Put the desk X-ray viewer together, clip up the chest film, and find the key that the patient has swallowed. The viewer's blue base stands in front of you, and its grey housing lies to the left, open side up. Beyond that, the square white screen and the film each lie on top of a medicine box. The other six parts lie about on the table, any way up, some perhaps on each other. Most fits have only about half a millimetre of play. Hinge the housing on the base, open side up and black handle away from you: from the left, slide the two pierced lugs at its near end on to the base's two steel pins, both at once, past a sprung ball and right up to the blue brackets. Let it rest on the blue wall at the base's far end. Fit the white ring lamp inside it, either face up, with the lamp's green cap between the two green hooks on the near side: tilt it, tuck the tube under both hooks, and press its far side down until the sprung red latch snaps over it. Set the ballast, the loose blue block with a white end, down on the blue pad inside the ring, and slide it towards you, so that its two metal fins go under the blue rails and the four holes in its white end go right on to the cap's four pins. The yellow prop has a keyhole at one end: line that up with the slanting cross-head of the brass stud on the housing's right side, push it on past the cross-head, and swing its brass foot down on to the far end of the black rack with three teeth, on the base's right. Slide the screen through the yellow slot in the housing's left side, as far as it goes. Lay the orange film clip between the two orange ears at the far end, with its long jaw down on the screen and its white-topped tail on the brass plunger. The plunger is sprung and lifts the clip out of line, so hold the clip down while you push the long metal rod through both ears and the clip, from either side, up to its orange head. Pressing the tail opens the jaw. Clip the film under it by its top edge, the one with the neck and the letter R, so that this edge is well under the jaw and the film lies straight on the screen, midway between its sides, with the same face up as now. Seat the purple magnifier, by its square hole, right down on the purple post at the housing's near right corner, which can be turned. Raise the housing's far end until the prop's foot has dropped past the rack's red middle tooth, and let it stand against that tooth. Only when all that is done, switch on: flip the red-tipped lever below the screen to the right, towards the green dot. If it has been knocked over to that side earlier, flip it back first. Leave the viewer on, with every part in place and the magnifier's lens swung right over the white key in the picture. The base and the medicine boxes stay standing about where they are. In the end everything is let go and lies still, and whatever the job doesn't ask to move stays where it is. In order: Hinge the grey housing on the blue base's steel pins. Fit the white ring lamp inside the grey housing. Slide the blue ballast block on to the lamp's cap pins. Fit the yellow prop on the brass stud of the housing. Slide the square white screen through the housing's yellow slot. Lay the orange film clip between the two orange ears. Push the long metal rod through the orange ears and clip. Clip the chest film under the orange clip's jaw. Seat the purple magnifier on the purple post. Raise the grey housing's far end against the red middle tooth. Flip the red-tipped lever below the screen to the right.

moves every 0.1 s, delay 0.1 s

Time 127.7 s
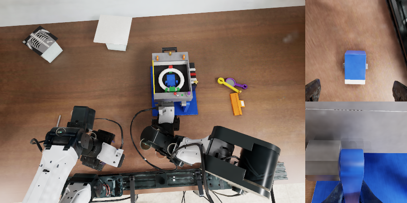C572 R510690306498545589600500502013 L459682260523597493468501405075

R488500490499496501490
R489500491499496501490
R488500491499496501490
R489500491499495501490
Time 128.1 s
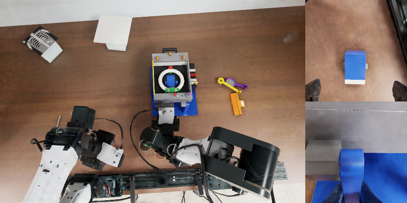C572 R510690305498545589600500502013 L459682260523597493468501405075

R489500491499495501490
R489500491499495501490
R486500491499494501490
R483500491499492501490
R480500492499491501490
R477500491499489501490
R478500491499489501490
R478500491498490501490
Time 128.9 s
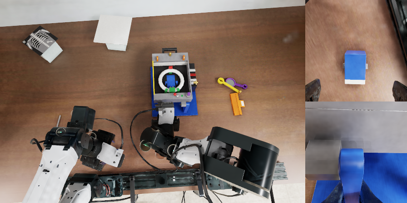C572 R510690305498544590600500502013 L459682260523597493468501405075

R478500491498490501490
R478500491498490501490
R478500491498490501490
R478500491498490501490
